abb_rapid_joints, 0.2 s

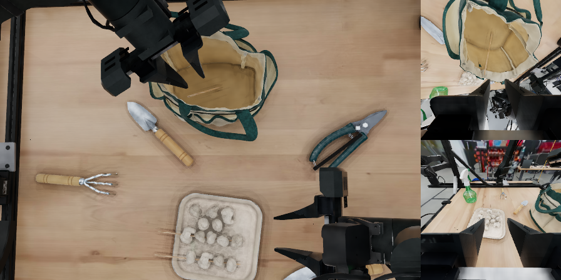R joints 15 83 32 26 14 5, -64 -62 143, 0 92 -40, 100 1 1, 40. L joints 36 114 102 -69 35 -79, 159 68 180, -39 -45 -80, 42 -86 27, 26. Camera 4 -1 706, 12 8 -99, 0 -100 -8
T_ROB_R: MoveAbsJ [15.0,82.6,31.9,26.3,13.6,5.4], vmax, fine, tool0;
T_ROB_R: g_MoveTo 39.9;
T_ROB_L: MoveAbsJ [36.1,113.6,102.4,-69.5,35.2,-78.6], vmax, fine, tool0;
T_ROB_L: g_MoveTo 25.6;

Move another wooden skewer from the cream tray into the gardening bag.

T_ROB_R: g_MoveTo 41.2;
T_ROB_L: MoveAbsJ [35.6,109.3,104.6,-74.9,34.5,-72.9], vmax, fine, tool0;
